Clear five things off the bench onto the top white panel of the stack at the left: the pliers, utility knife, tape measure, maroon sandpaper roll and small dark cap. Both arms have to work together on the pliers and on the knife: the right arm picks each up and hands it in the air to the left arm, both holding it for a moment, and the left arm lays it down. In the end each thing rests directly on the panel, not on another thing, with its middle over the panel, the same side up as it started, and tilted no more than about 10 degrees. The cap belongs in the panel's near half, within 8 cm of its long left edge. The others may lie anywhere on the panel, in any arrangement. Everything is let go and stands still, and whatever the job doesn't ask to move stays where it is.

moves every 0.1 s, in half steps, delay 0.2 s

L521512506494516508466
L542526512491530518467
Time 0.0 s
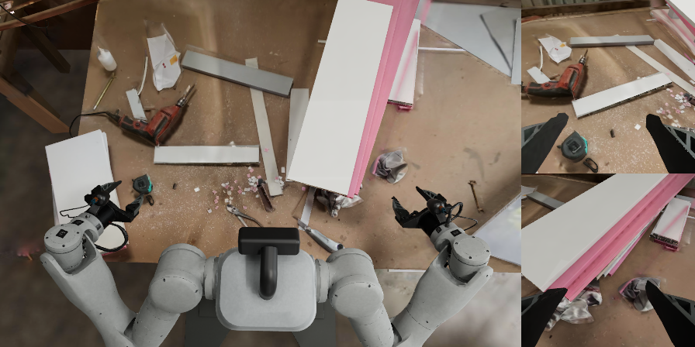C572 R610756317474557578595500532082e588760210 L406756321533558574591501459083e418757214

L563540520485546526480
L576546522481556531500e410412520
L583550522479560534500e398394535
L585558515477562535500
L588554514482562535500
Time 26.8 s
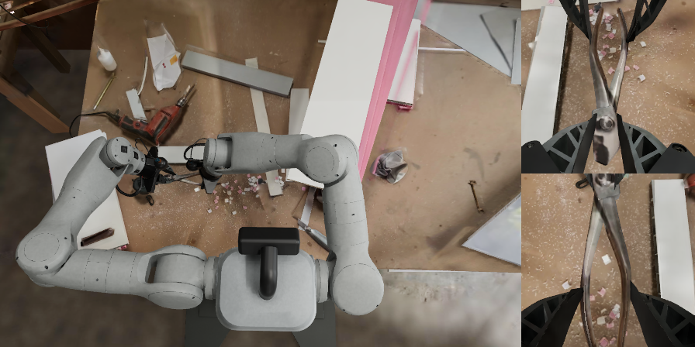C572 R454790337466594501503500600049e541686318 L431787337547588502502501400023e386700264

hold
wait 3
R500502500500500500524 L500500500
R500502500500500500524 L500502500
R500502500500500500521
L499498504
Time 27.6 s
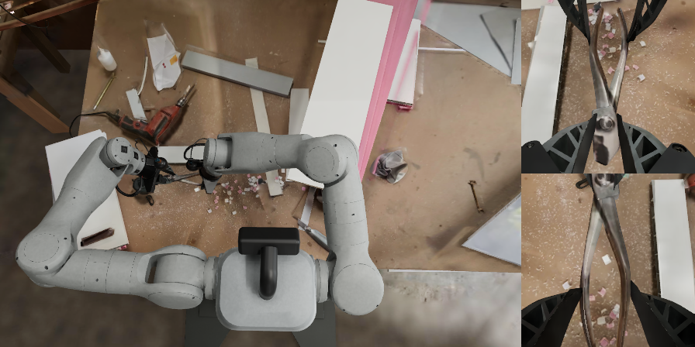C572 R454790337466594501503500600059e542685318 L431787337546589501501501400023e385700264

R514472498 L472492505
R530442495 L442490504
R562464472502502506500 L409486512504488501490
R588508447501504510500 L393484513504476501490
R605548427497506509500 L390486516506456498490
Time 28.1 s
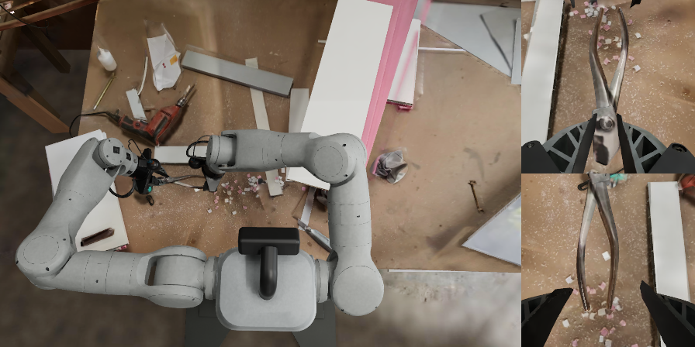C572 R458784336465594502503499600072e547682317 L423787336546589500501500400023e385700262

R601558428499506509500e604528502 L395490519508440499490
R601564423499506509500e601540499 L405494512506436500490
R598564420495506512500 L417494510504436501490
R600566420495506510500 L423496510504436499490
R600566424497506509500 L428498511506436498490
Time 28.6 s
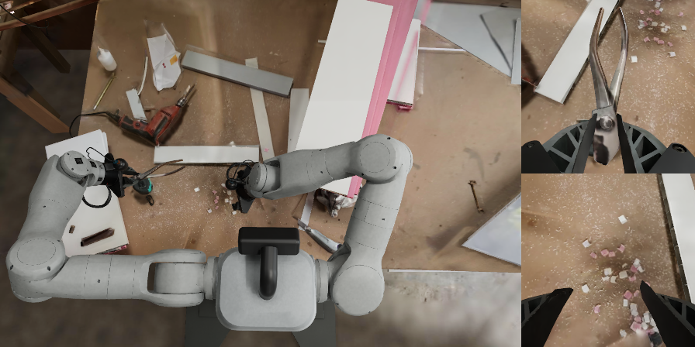C572 R482794322455589506509498600072e572685316 L399787338543587524545503411023e388689257

R602560425496506508500 L425498509506436500490
R607558428496508508500 L427496509506436498490
R613548441496506506500 L427496509506438498490
R622542448495506504500 L428498511506438498490
R628522467498506501500 L430498510506436498490
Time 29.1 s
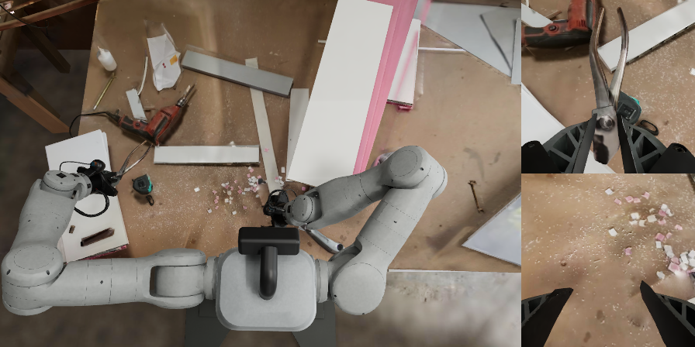C572 R507809306447584509514498599072e593692309 L381788340523586546587503451023e390682252

R632512472497508499500e582474402 L429496508508436499490
R628496474499514498500e575462386 L429498508508438499490
R626488466497522497500 L427504509506438498490
R618476456497526497500 L434528511505440496490
R618472449498530494500 L438550509506444498490
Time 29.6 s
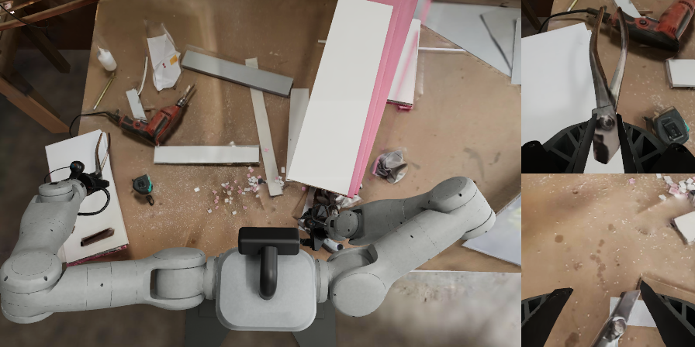C572 R539813297447584512521500598072e611687289 L362789341494583555600503507023e390683249

R616468444498534492500e479428454 L464560505504466499490
R615468440498536492500e475438462 L487558504502488499490
R597472450499532496500 L492544502
R582478455497526497500 L492532501
R549490476499514496500 L492512502
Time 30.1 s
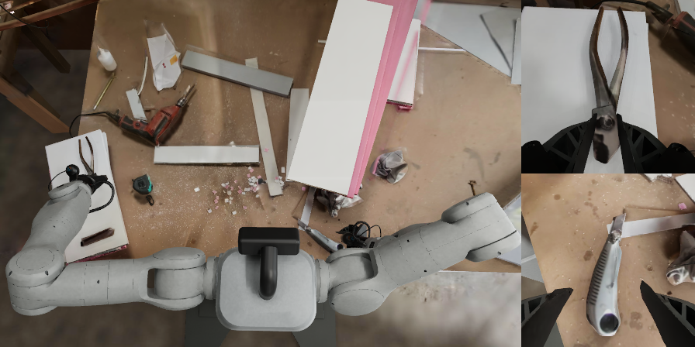C572 R567805285454585524547500588072e608671276 L353801343479582553593501537023e387693252

R518498492 L492502501
L492496501
L492496501
L492496501
L492496501
L492496501
L494496500
L496496501
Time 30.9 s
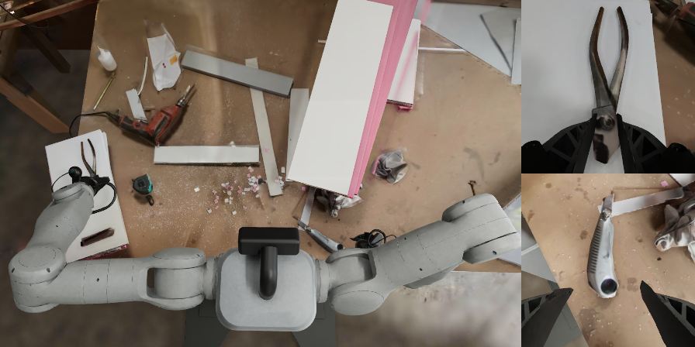C572 R575803281458586528554500584072e606668275 L353804343478582553593501537023e386695253

L496498501
hold
hold
hold
hold
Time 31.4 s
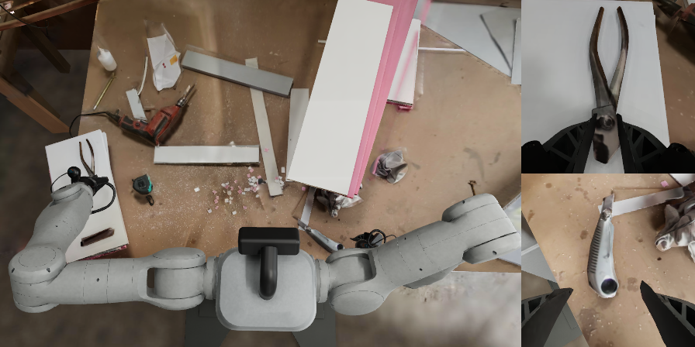C572 R575803280458586527554500584072e606668275 L352804342478582553593501537023e386695253

L501498502500500500540
L503500501500500500540
L502502499500500500540
L501504497499500498533
L503466497499500498518
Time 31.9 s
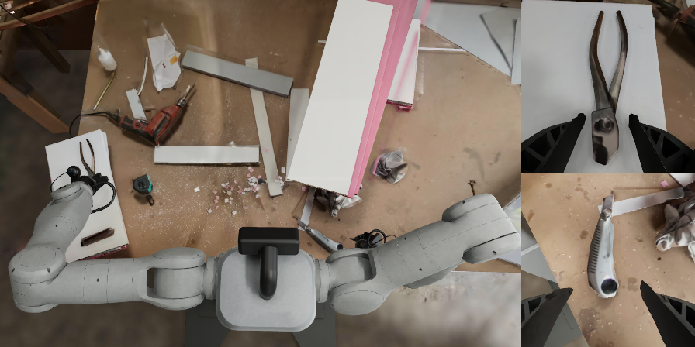C572 R575803280458586527554500584072e606668275 L352803343477581553593501537056e386694253

L505428496497500499508
L548418491497498499500
L591432481495496497500
L627472472492498496500
L633494470492498496500
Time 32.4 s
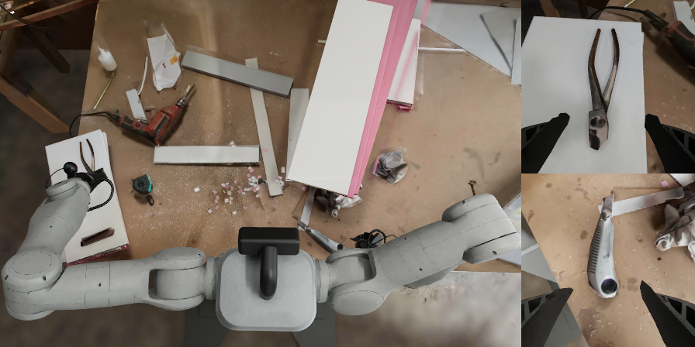C572 R575803280458586527554500584072e606668275 L358792341477583551592501539081e389686250

L641528467489498493500
L634540472490496495500
L615554473491498492500
L598558477493500492500
L552536485495500497500
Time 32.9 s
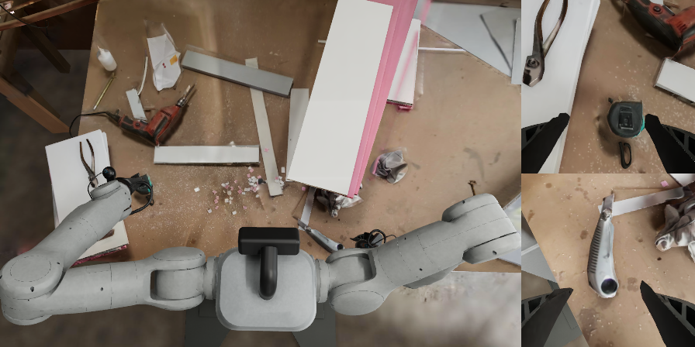C572 R575803280458586527554500584072e606668275 L389794335477587545590501543081e390682248

L527516491
L503504497
L503504497
L503502497
L503502497
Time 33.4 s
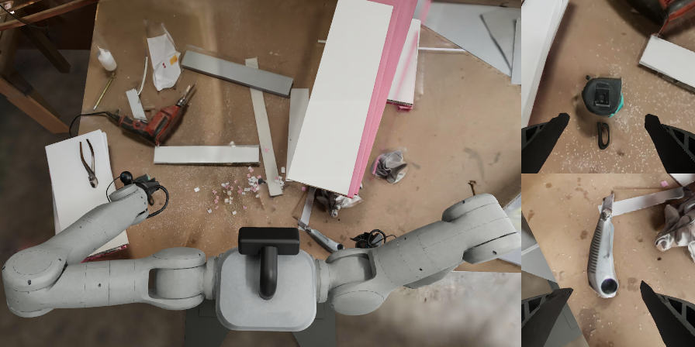C572 R575803280458586527554500584072e607668275 L398800333479588542590500543081e388688252

L503502497
L503502497
L503502497
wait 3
R490518503498498501494 L492522509499502498500
R483538505498498501494 L485544519499504498500
R470558512 L485552524
R467568515 L490550522
R469558516 L492544521
R477546514 L492542520
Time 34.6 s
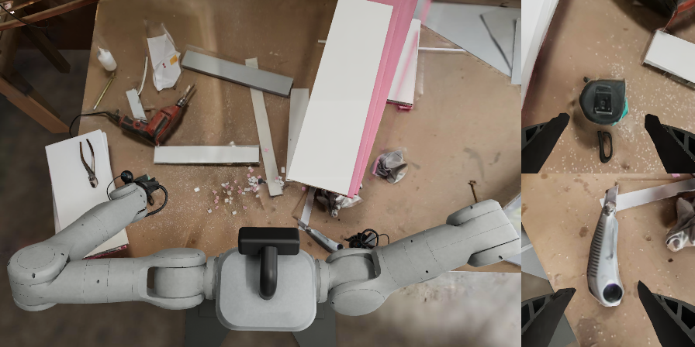C572 R572810281458587526553501585066e612675274 L396806335480588542591500542081e386694254

R483534512 L492538520
R484528509 L493538519
R486526509 L493538519
R488526508 L493538517
R494516506 L495522510
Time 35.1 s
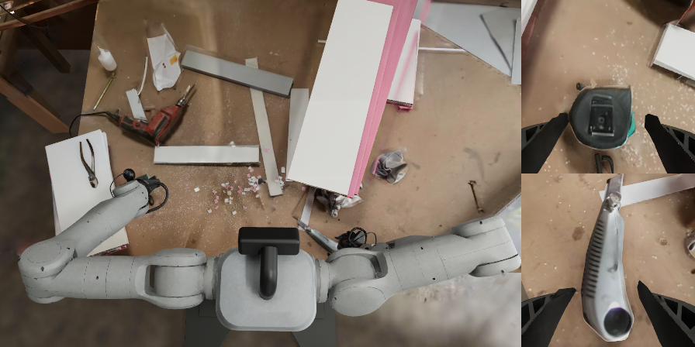C572 R566822285458587526554501584066e621689269 L393817341481588542591500541081e384705257

R499506503 L499508504
hold
hold
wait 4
R498500501500500500460 L500500500500502500460
R498500501500500500460 L500500500500502500460
